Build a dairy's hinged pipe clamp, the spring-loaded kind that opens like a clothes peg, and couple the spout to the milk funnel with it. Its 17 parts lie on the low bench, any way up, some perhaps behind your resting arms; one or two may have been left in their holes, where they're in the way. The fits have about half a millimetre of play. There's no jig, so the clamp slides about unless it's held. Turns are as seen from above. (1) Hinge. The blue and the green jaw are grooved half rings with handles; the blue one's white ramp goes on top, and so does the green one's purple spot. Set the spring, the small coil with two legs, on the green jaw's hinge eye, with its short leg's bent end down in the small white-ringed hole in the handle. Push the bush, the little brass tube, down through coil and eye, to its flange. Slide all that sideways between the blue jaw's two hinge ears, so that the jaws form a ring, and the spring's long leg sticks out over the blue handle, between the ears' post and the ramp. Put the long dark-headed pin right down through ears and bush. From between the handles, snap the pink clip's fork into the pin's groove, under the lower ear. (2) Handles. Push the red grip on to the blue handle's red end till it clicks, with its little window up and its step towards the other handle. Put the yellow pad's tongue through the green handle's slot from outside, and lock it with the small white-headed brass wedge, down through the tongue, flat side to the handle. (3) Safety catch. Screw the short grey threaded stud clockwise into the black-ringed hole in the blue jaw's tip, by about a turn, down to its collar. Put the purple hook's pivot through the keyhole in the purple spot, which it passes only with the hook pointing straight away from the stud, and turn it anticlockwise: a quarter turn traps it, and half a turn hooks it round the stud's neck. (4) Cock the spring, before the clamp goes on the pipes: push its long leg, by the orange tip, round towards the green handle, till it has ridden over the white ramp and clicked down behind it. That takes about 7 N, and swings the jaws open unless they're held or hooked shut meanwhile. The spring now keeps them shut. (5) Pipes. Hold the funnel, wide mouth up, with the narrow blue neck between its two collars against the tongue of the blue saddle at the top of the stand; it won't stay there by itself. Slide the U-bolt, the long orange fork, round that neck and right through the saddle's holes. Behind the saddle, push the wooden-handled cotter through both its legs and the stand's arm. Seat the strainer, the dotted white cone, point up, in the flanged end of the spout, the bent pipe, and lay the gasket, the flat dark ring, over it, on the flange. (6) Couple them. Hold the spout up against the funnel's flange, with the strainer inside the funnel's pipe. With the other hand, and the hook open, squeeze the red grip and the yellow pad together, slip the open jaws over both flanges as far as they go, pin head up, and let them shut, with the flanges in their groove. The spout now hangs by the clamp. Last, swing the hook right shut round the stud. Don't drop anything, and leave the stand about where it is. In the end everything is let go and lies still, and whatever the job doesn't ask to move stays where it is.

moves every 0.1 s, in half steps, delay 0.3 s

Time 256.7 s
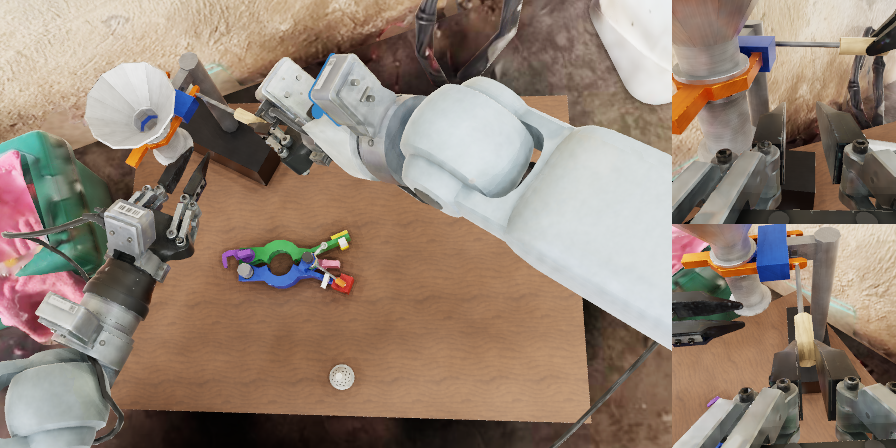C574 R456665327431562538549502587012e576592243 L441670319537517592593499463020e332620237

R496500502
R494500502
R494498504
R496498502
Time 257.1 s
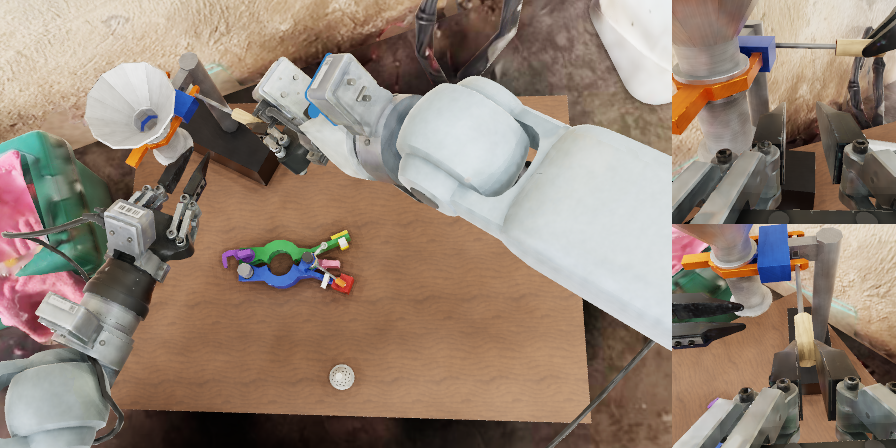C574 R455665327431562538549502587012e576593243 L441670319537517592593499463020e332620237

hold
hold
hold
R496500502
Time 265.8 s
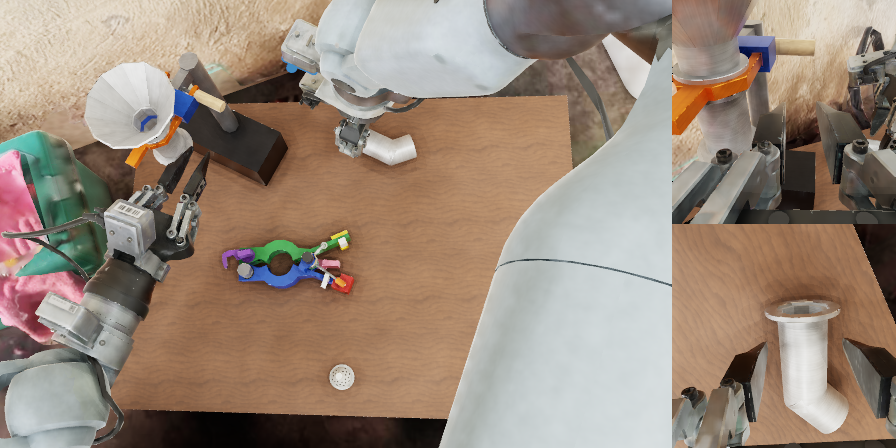C574 R485715341494599509547495588052e529566297 L441670319537517592593499463020e332620237

R502512500
R504508502
R500506496
R500504496
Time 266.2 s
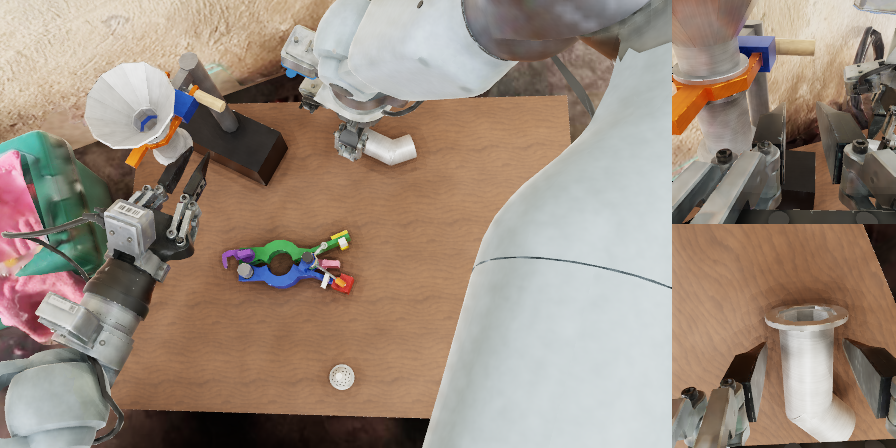C574 R485718342495600509547495588052e526567298 L441670319537517592593499463020e332620237

R500502496498500500468
R500502496498500500468
R500502498500500500478
R500502498500500500488
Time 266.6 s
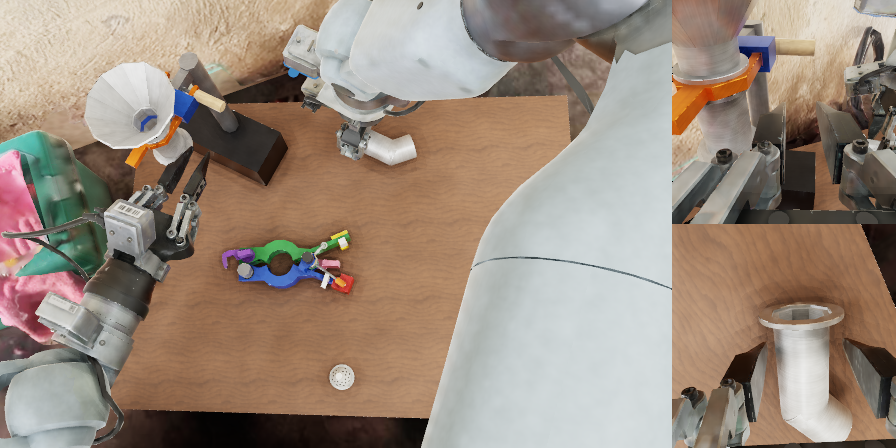C574 R485718341495600508547495588043e526568298 L441670319537517592593499463020e332620237

R500502498500500500488
R500502496500500500488
R498502496
R498502496
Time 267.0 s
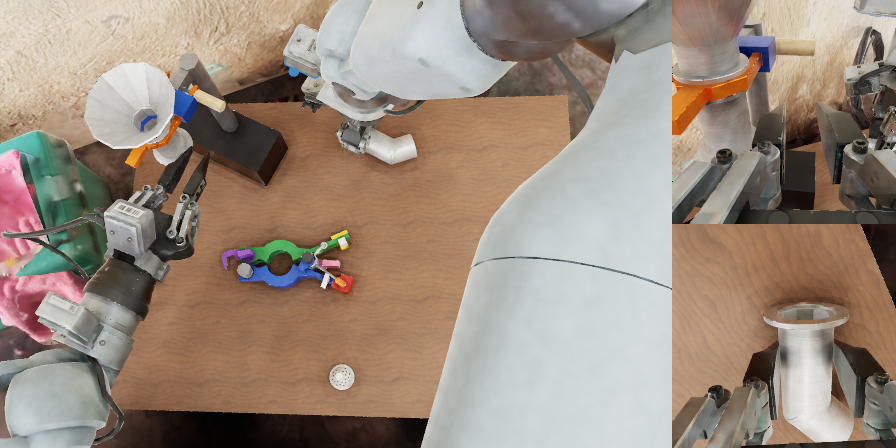C574 R485718341495600508547495588034e526568298 L441670319537517592593499463020e332620237

R500502496
R500502496
R498502496
R498502496
R500502496
R500502496
R498502496
R498502496
R500502496
R500502496
R498502496
R493476486497500508490 L507502481489506491511
R488452475493500515490 L515502463477510482511
R479442463490502525490 L521496452474512478513
R469446454488502531490 L524492450476514476507
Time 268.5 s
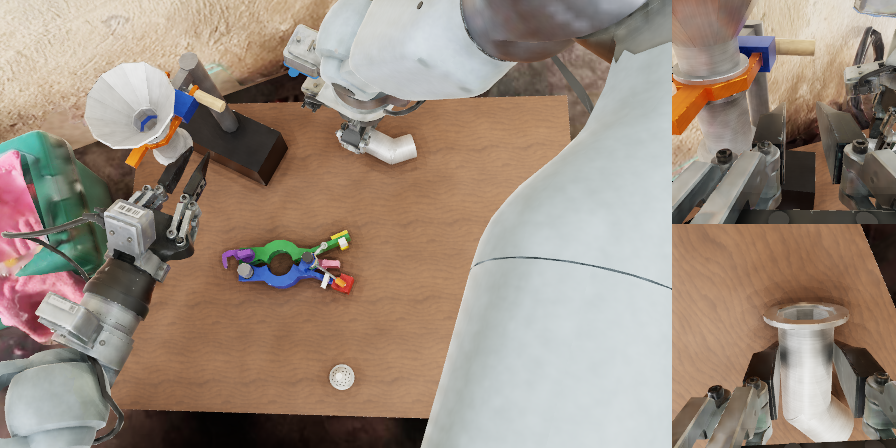C574 R484717340493600507547497588034e529566297 L441671318538519591592496462023e331618237

R482470467493502521490 L514496469485508487500
R480470467493502521490 L512496469485508487500
R471460454488500529490 L519500459479510481500
R484470467491500521490 L512496471485508487500
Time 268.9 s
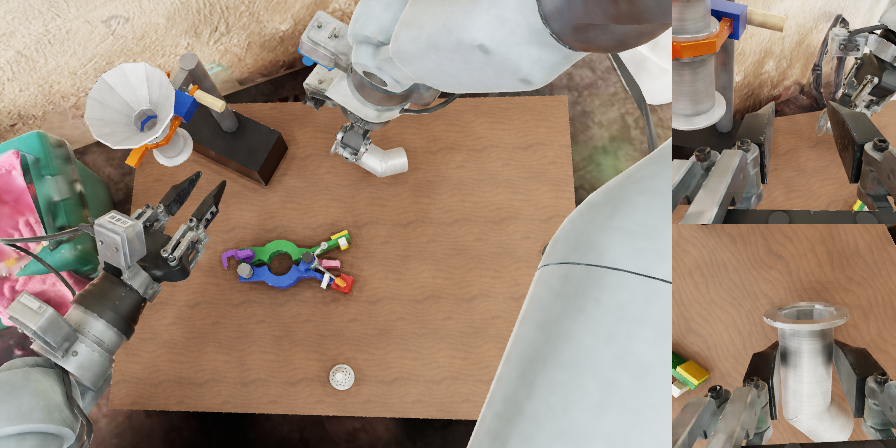C574 R481708333477597501548511587034e538561294 L445670310548527584588477457035e326614236

R482468469491502521490 L514494471485508485516
R471458456488502529490 L517496461479510481516
R482470469491502521490 L512496471485508487511
R480470467491502521490 L514494471485508487500
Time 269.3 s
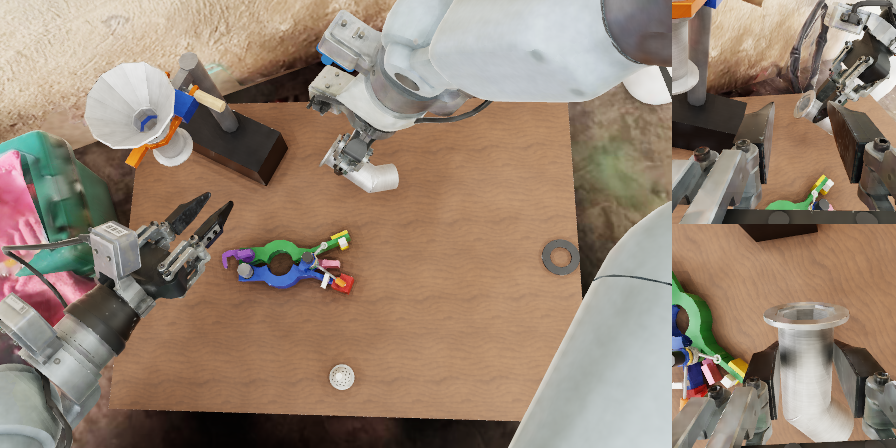C574 R476700324458591493545527585034e546559289 L448671303557533575580459457044e323610235

R469456456488502531490 L517498461479510481500
R482470467491502521490 L512496471485506487500
R482472467491502521490 L510496473485506487500
R471458454488500531490 L517498461477510482500
